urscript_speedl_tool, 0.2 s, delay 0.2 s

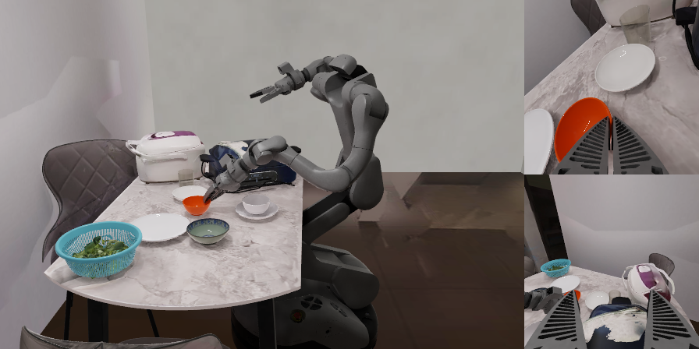R -24 407 2126, -87 35 -35, -36 2 93, 119. L -230 765 1786, -67 70 23, 64 40 65, 4. Camera 810, 0 34 94, 100 0 0

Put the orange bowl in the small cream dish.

speedl(in_tool([0.000, 0.000, 0.000, 0.00, 0.00, 0.00]), a=5) # right
rq_move(2) # right
speedl(in_tool([0.050, -0.021, -0.032, 0.00, 0.00, 0.00]), a=5) # left
rq_move(255) # left
